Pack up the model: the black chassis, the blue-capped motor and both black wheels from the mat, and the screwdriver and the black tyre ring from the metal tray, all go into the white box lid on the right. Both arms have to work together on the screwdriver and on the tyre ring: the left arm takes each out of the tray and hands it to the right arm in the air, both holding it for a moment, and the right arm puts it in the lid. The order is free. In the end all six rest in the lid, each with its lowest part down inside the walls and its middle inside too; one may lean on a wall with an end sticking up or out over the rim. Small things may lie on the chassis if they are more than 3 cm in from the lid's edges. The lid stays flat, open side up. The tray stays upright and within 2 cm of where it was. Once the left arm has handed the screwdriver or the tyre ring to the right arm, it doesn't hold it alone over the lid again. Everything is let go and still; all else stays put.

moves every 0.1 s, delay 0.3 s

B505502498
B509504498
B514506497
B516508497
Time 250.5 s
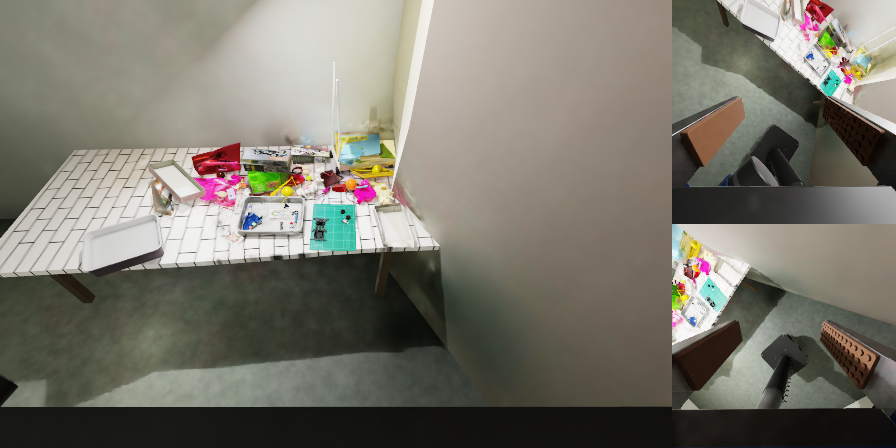C549 R630595309501596529571520432076 L370596309500587549575467557075 E500548

B517509497
B517509497
B517509497
B517509497
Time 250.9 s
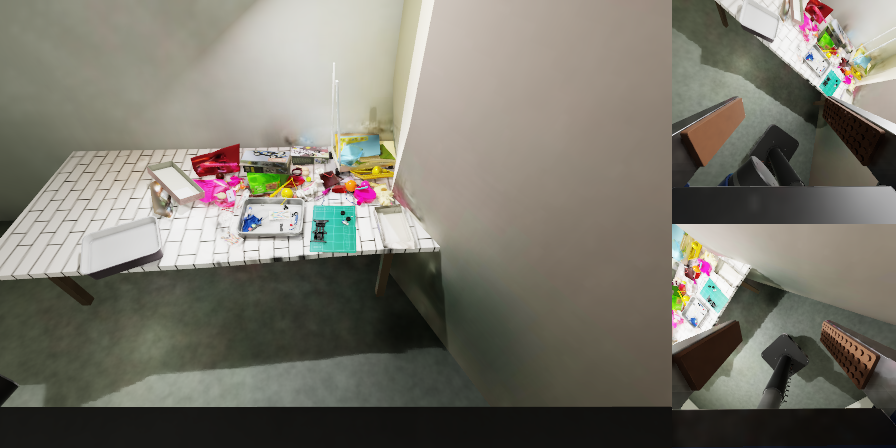C549 R630595309501596529571520432076 L370596309500587549575467557075 E500548

B517509497
B517509496
B517509496
B518509496
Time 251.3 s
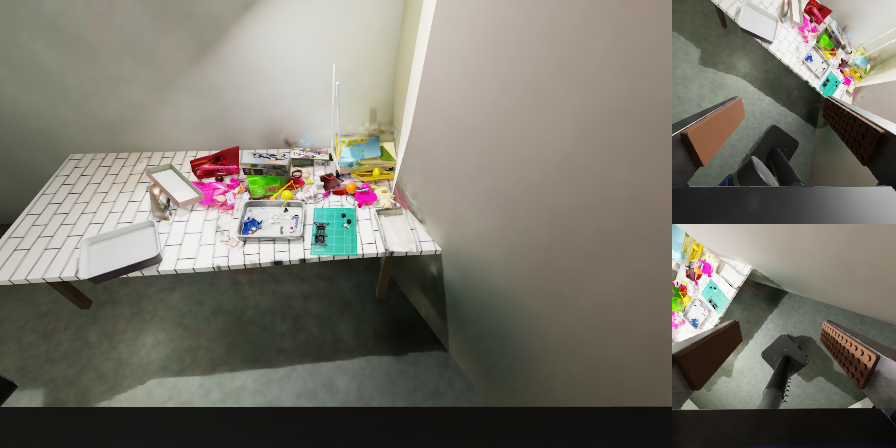C549 R630595309501596529571520432076 L370596309500587549575467557075 E500548

B518509497
B518509497
B517509497
B517509497
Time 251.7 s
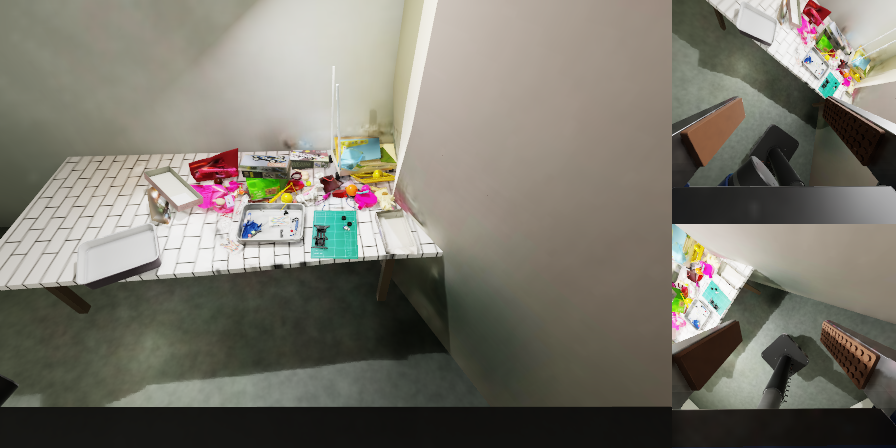C549 R630595309501596529571520432076 L370596309500587549575467557075 E500548

B517509497
B517509497
B517509497
B517509496
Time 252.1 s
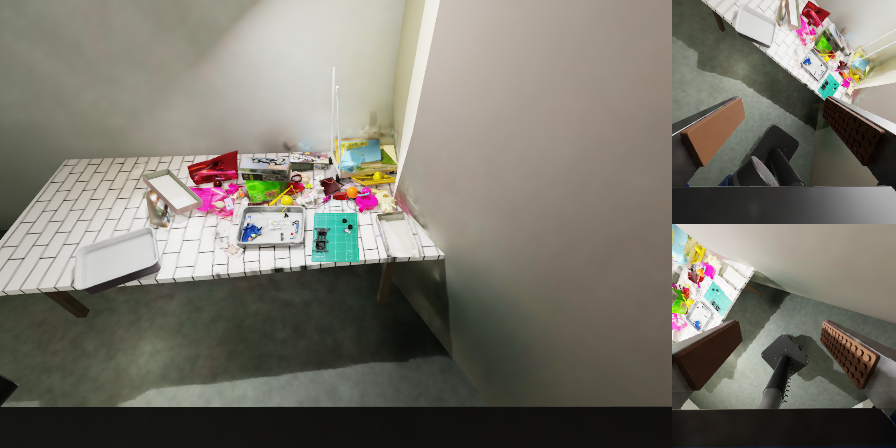C549 R630595309501596529571520432076 L370596309500587549575467557075 E500548

B517509496
B517509497
B517509497
B517509497
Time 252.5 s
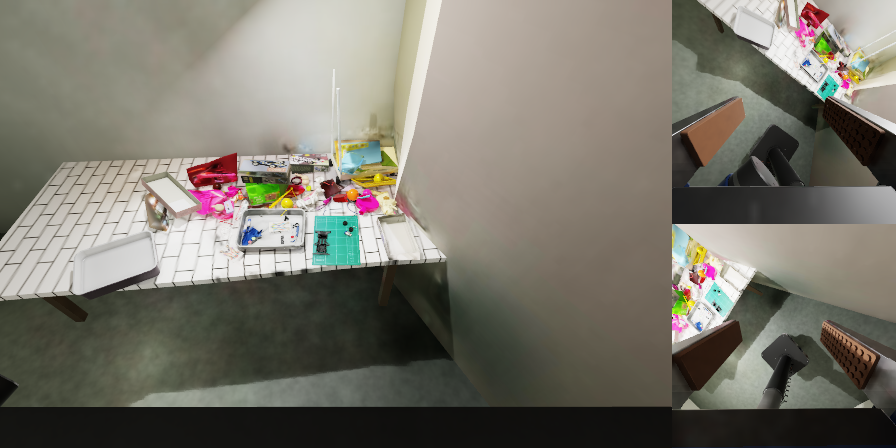C549 R630595309501596529571520432076 L370596309500587549575467557075 E500548

B517509497
B517509497
B517509496
B517509496
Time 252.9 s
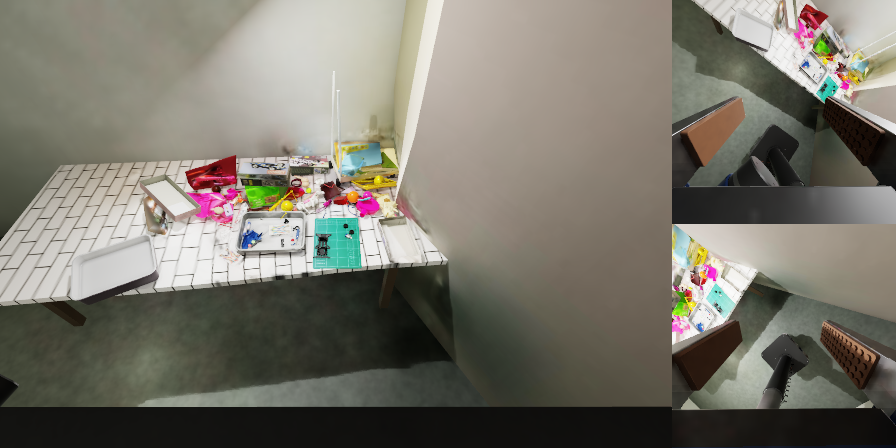C549 R630595309501596529571520432076 L370596309500587549575467557075 E500548

B517509497
B518509497
B518509497
B518509497
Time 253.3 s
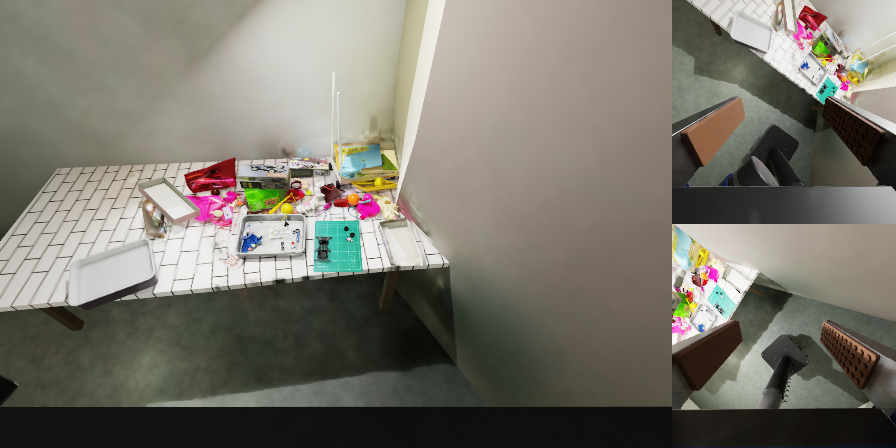C549 R630595309501596529571520432076 L370596309500587549575467557075 E500548

B517509497
B517509496
B517509496
B517509496
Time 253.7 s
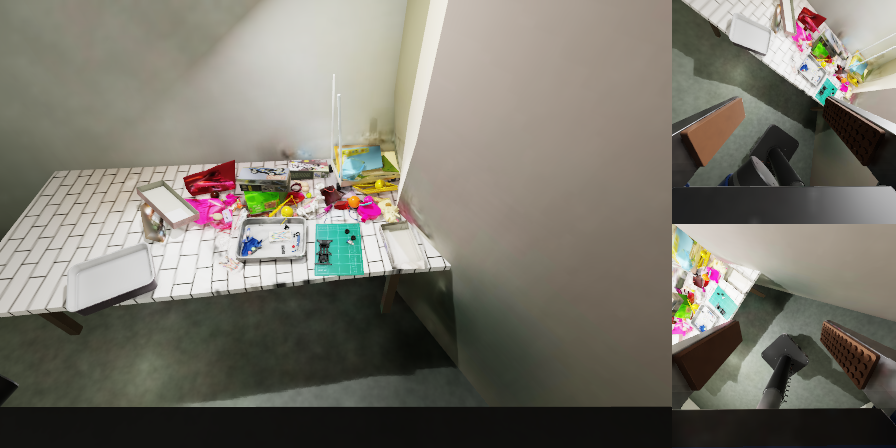C549 R630595309501596529571520432076 L370596309500587549575467557075 E500548

B517509497
B517509497
B517509497
B517509497
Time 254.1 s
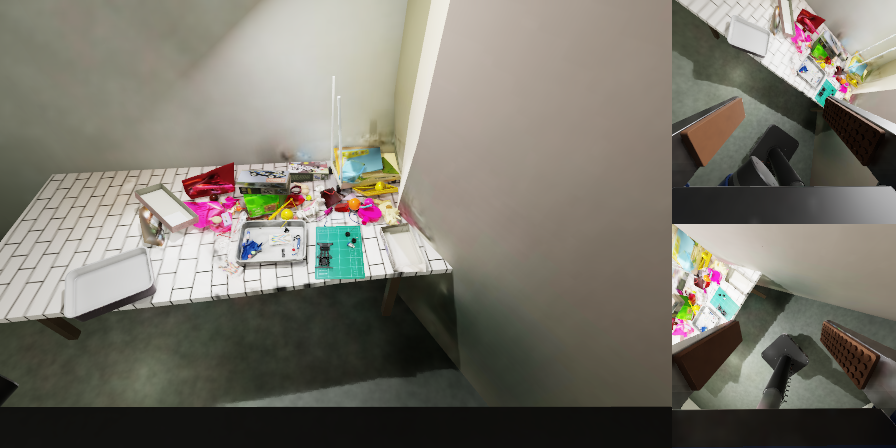C549 R630595309501596529571520432076 L370596309500587549575467557075 E500548

B517509497
B517508496
B517508496
B517509497
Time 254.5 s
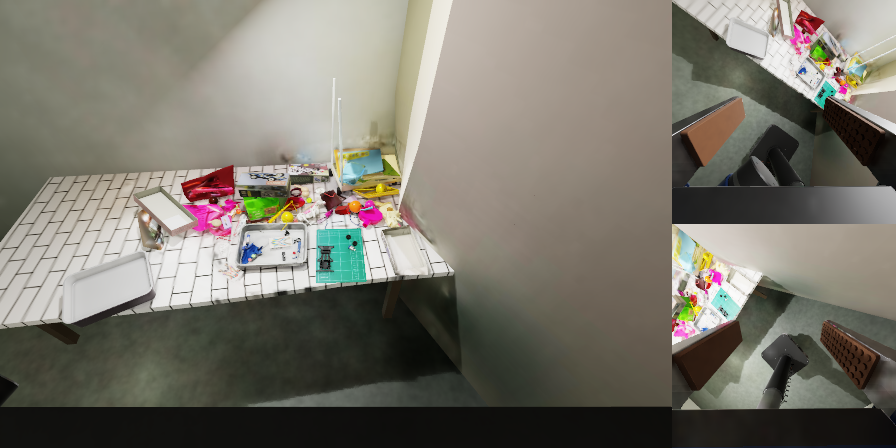C549 R630595309501596529571520432076 L370596309500587549575467557075 E500548

B517509497
B517509497
B518509497
B517509497
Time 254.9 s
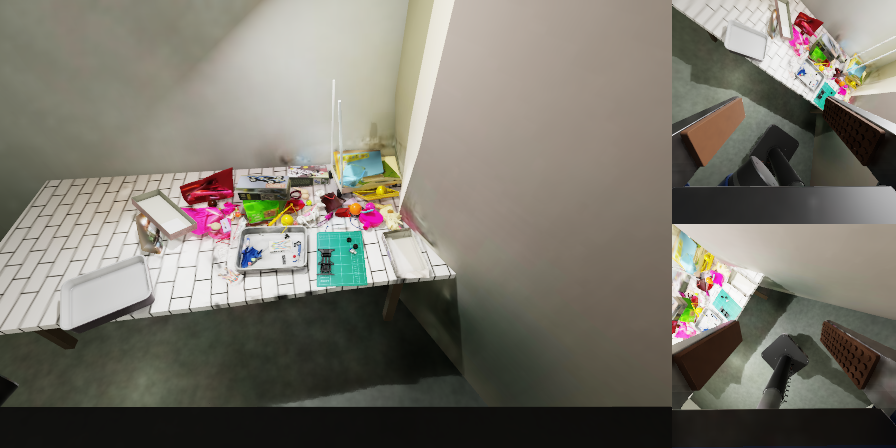C549 R630595309501596529571520432076 L370596309500587549575467557075 E500548

B517509496
B517509496
B517509497
B517509497
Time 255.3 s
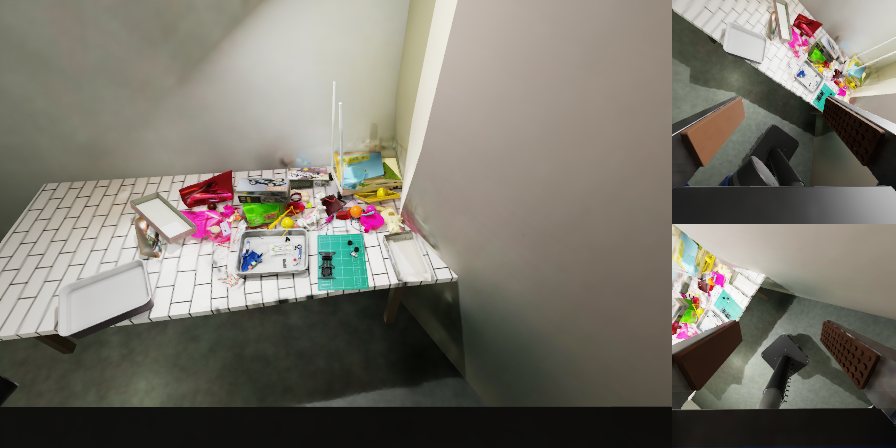C549 R630595309501596529571520432076 L370596309500587549575467557075 E500548

B518509497
B518509497
B518509497
B517509496
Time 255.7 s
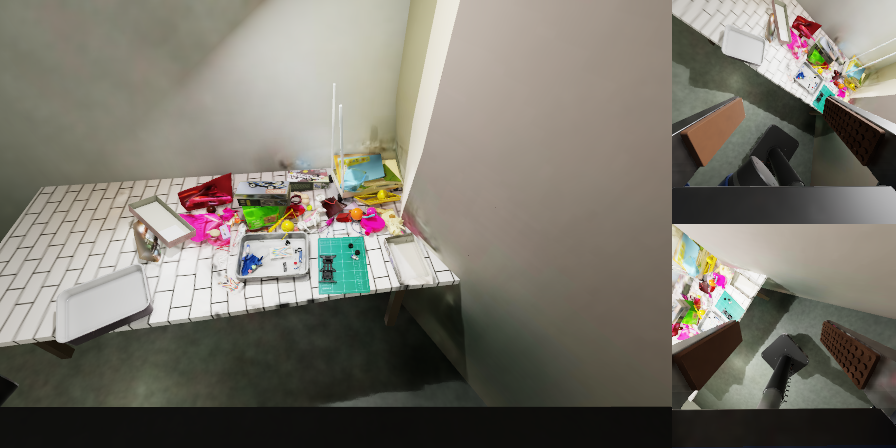C549 R630595309501596529571520432076 L370596309500587549575467557075 E500548

B517509496
B517509497
B517509497
B517509497
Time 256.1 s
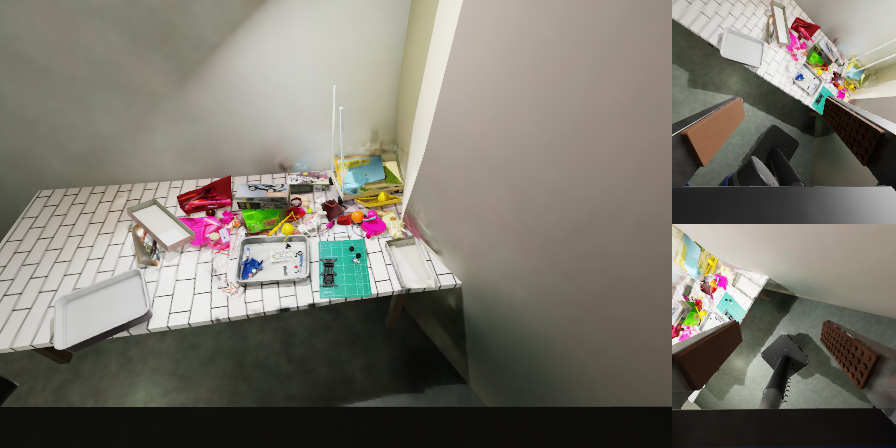C549 R630595309501596529571520432076 L370596309500587549575467557075 E500548

B517509497
B517509497
B517509496
B517509496
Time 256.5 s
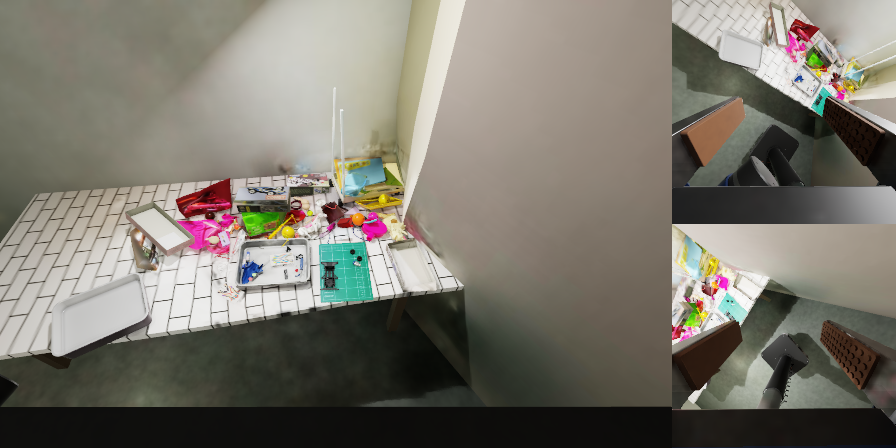C549 R630595309501596529571520432076 L370596309500587549575467557075 E500548

B517509497
B517509497
B517509497
B517509497
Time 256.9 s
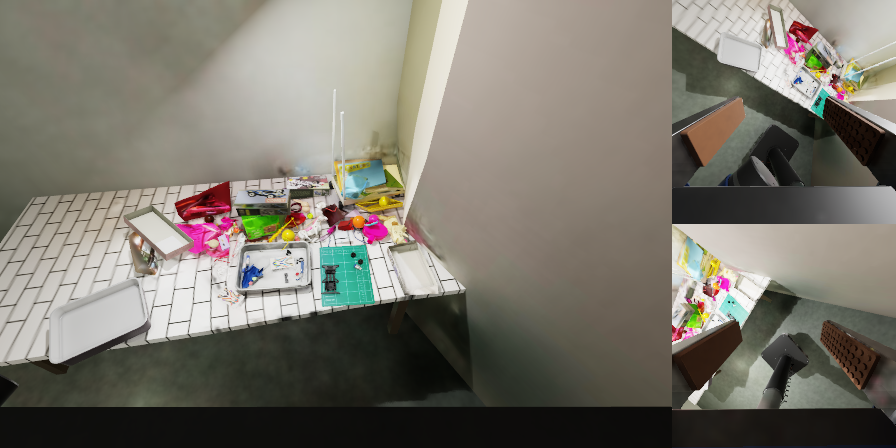C549 R630595309501596529571520432076 L370596309500587549575467557075 E500548

B517509496
B517509497
B517509497
B517509497
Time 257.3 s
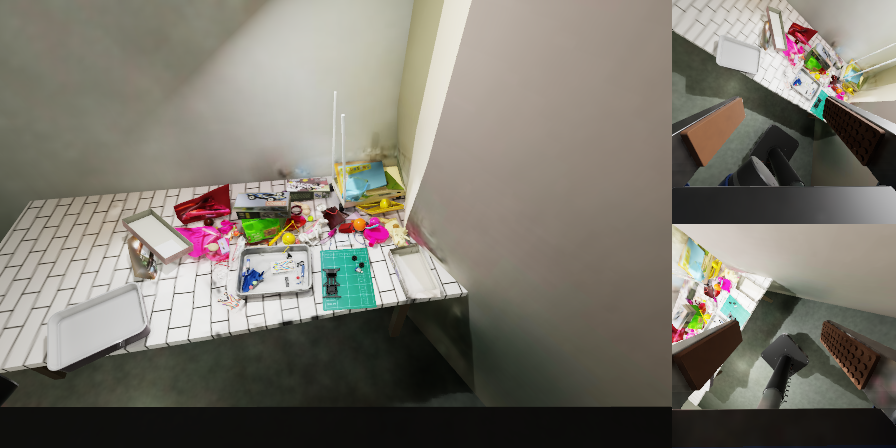C549 R630595309501596529571520432076 L370596309500587549575467557075 E500548

B517509497
B517509496
B517509496
B518509497
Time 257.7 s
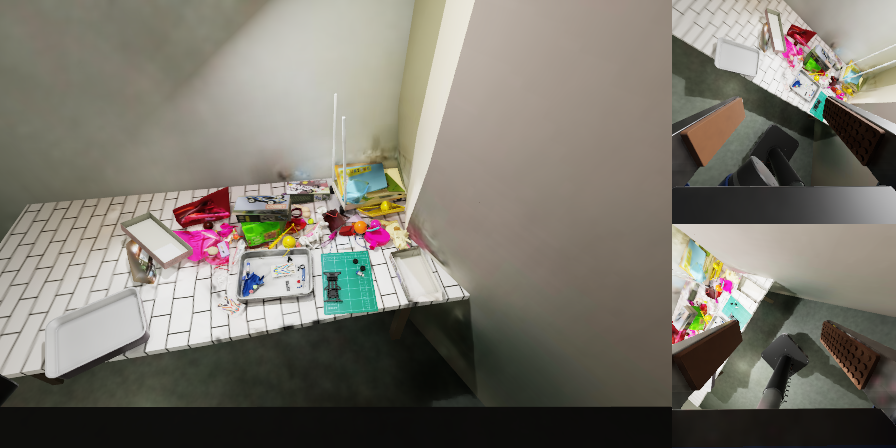C549 R630595309501596529571520432076 L370596309500587549575467557075 E500548

B518509497
B518509497
B517509497
B517509496
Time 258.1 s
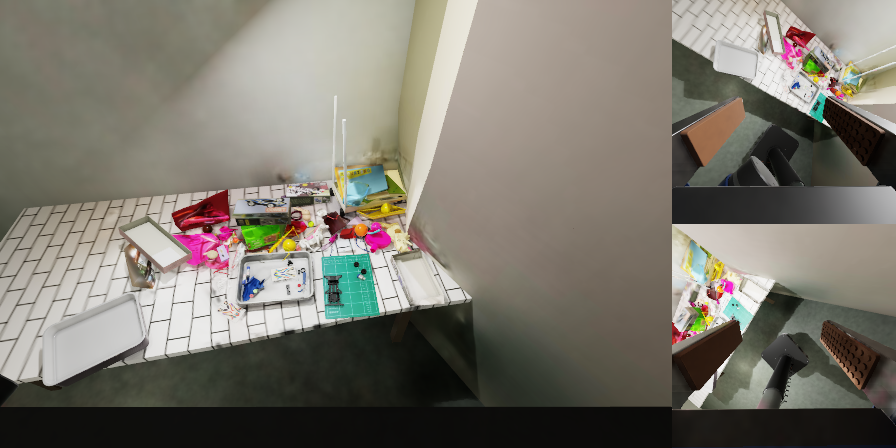C549 R630595309501596529571520432076 L370596309500587549575467557075 E500548

B517509496
B517509497
B517509497
B517509497
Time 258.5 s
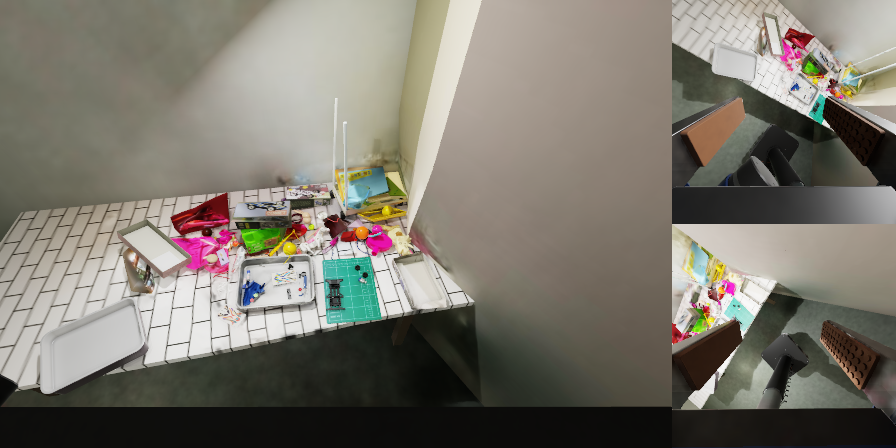C549 R630595309501596529571520432076 L370596309500587549575467557075 E500548

B517509497
B517509496
B517509496
B517509497
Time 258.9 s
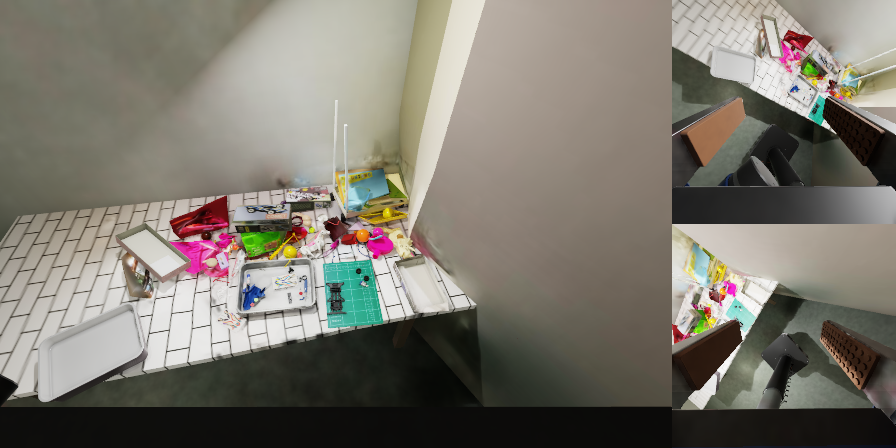C549 R630595309501596529571520432076 L370596309500587549575467557075 E500548

B517509497
B517509497
B517509497
B517509497
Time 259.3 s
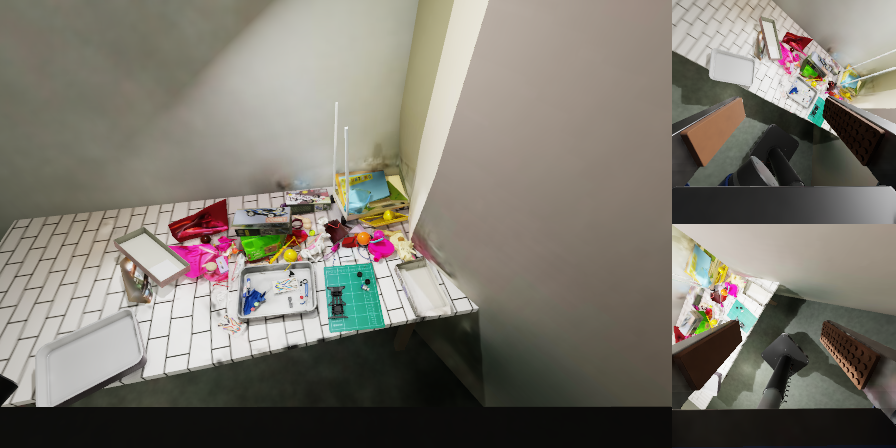C549 R630595309501596529571520432076 L370596309500587549575467557075 E500548

B517509497
B517509496
B517509496
B517509497
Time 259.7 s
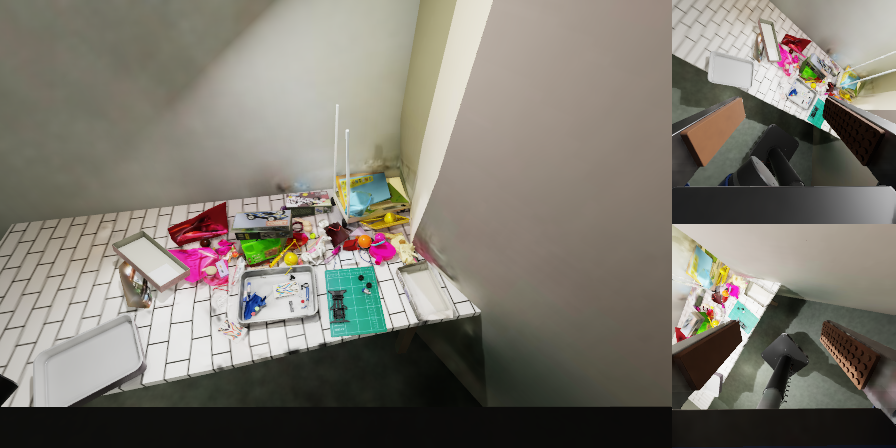C549 R630595309501596529571520432076 L370596309500587549575467557075 E500548

B517509497
B517509497
B517509497
B517509496
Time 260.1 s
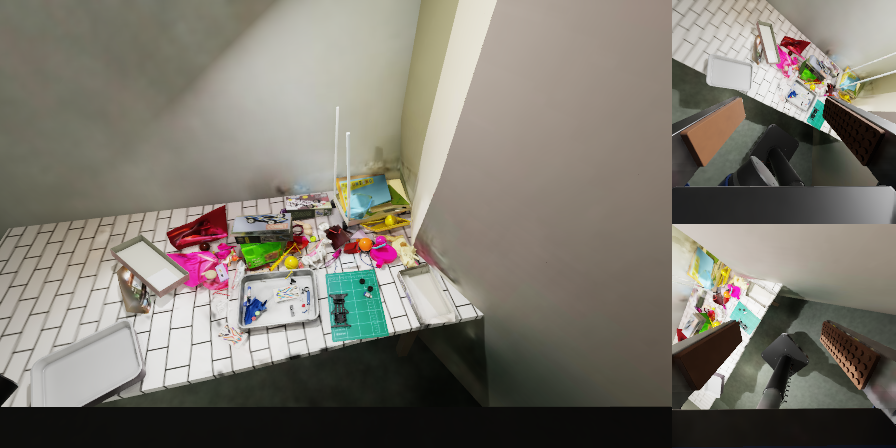C549 R630595309501596529571520432076 L370596309500587549575467557075 E500548

B517509496
B517509497
B517509497
B517509497
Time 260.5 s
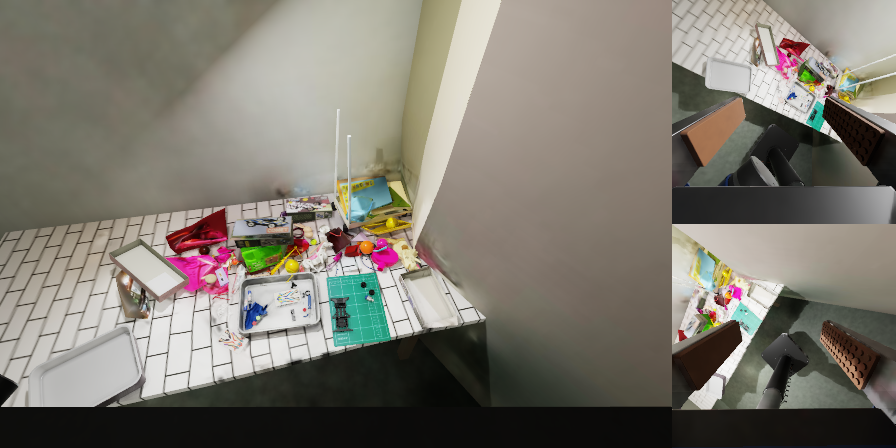C549 R630595309501596529571520432076 L370596309500587549575467557075 E500548

B518509497
B518509497
B518509497
B517509496
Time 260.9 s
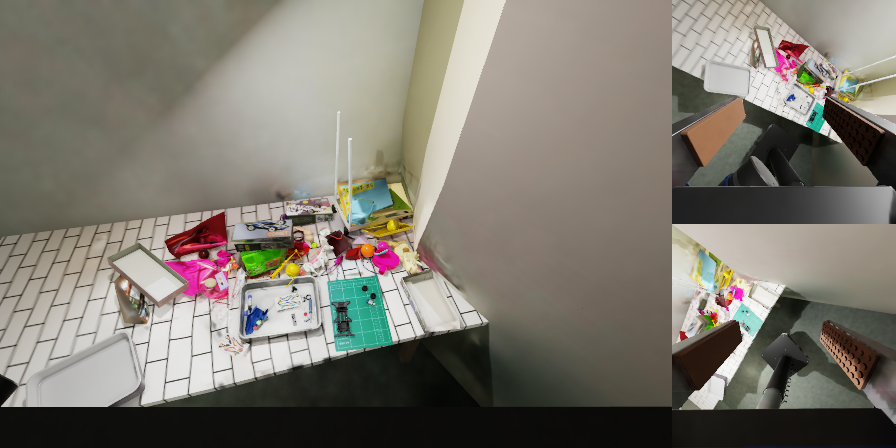C549 R630595309501596529571520432076 L370596309500587549575467557075 E500548

B517509496
B517509497
B517509497
B517509497
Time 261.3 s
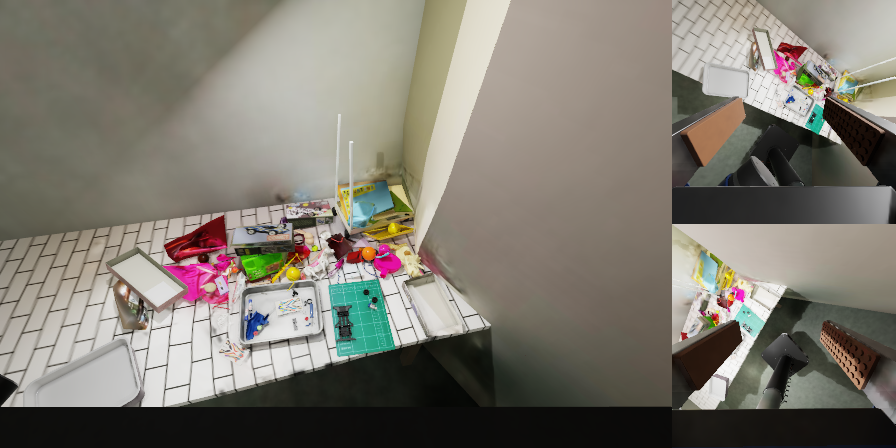C549 R630595309501596529571520432076 L370596309500587549575467557075 E500548

B517509497
B517509496
B517509496
B517509497
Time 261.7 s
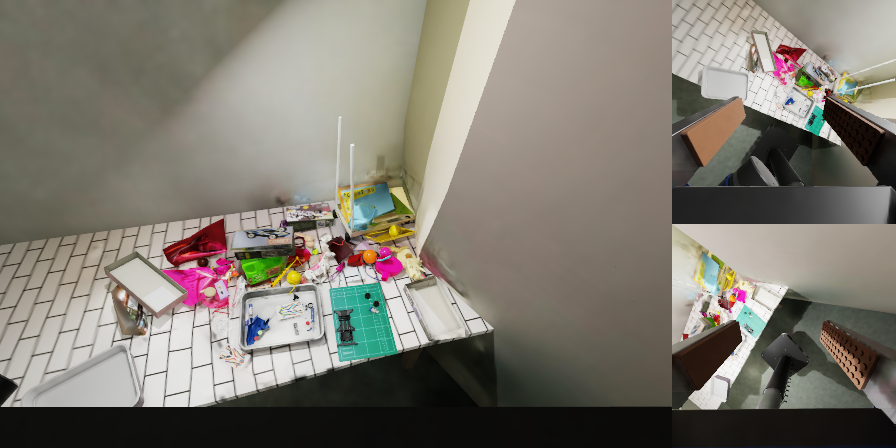C549 R630595309501596529571520432076 L370596309500587549575467557075 E500548

B517509497
B517509497
B517509497
B517509497
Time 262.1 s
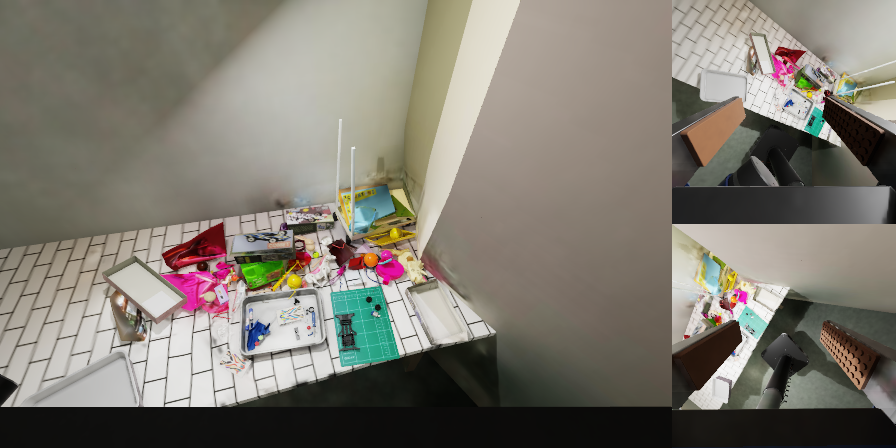C549 R630595309501596529571520432076 L370596309500587549575467557075 E500548

B517509497
B517509496
B517509496
B517509497
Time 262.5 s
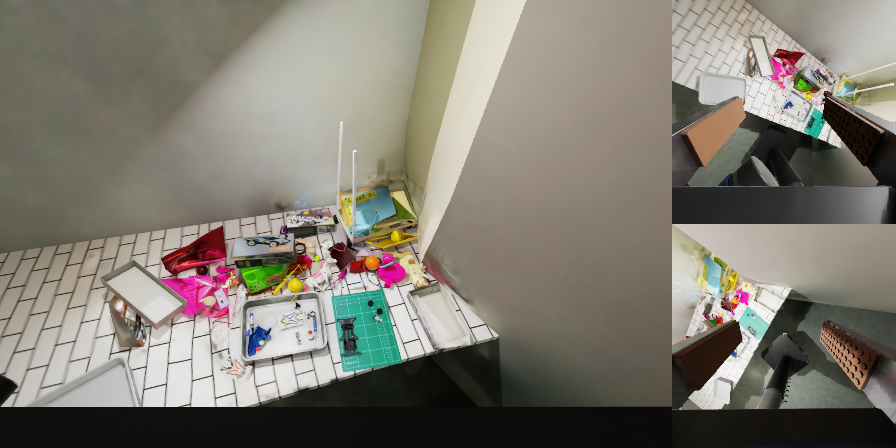C549 R630595309501596529571520432076 L370596309500587549575467557075 E500548

B517509497
B517509497
B517510497
B517510497
